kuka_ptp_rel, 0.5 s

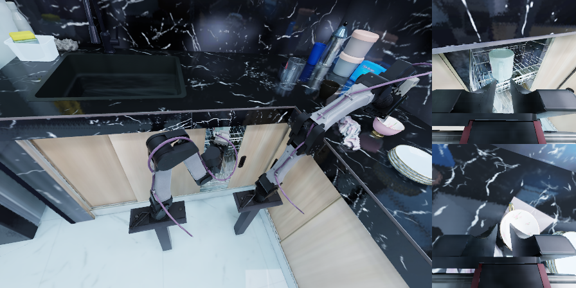R joints -78 101 134 -62 8 -7, 64 -662 54, 5 -88 -47, -97 -14 17, 30. L joints -70 97 25 85 -46 10, 249 -79 -187, 91 -38 16, -39 -92 -1, 33. Camera -331 150 416, 65 -24 -72, -22 -97 11

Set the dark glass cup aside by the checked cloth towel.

R: PTP_REL {A1 0.34, A2 2.62, A3 9.22, A4 -4.69, A5 -0.17, A6 -0.12}
R: GRIP(30.1)
L: GRIP(34.2)
